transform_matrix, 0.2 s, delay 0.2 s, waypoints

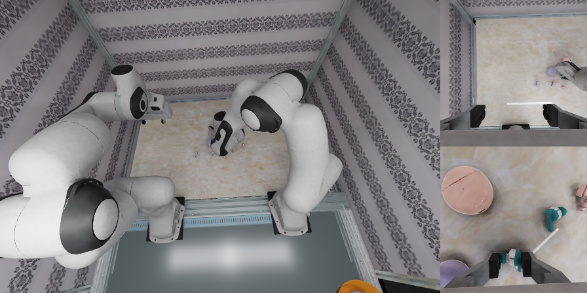R 363 -2 16, 0 0 -100, -67 -74 0, 25. L 333 309 328, 2 1 -100, -2 -100 -1, 78. Camera -191 -2 981, 49 1 -87, -5 -100 -5
right matrix: 0.739 -0.674 -0.002 0.363 -0.674 -0.739 0.001 -0.002 -0.002 0.000 -1.000 0.016; gripper: 0.025
left matrix: 1.000 -0.024 0.019 0.333 -0.024 -1.000 0.012 0.309 0.019 -0.012 -1.000 0.328; gripper: 0.078

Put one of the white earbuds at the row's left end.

right matrix: 0.746 -0.666 -0.004 0.365 -0.666 -0.746 0.000 -0.002 -0.003 0.003 -1.000 0.019; gripper: 0.022
